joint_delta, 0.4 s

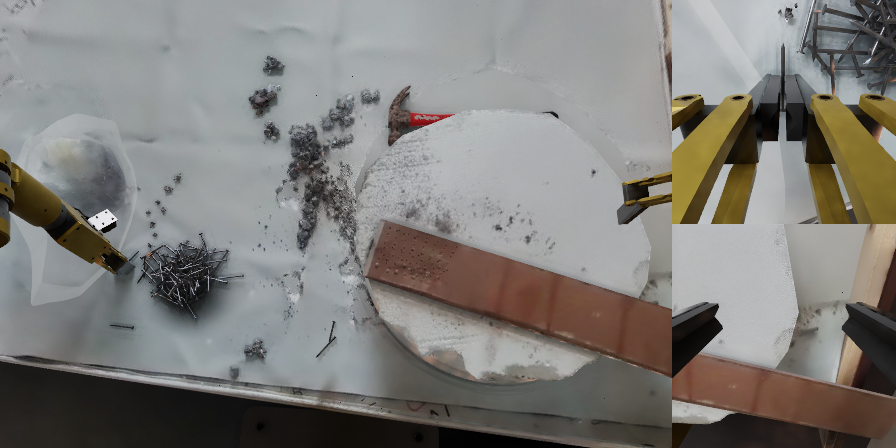R joints -47 40 87 -99 57 135 28, 432 -468 164, 0 1 -100, -1 -100 -1, 91. L joints 35 49 -23 -106 -64 96 -35, 378 375 15, 0 0 -100, -63 -78 0, 4. Camera 123 -70 896, 36 8 -93, 6 -100 -6

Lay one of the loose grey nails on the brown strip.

L364508455478362618448496
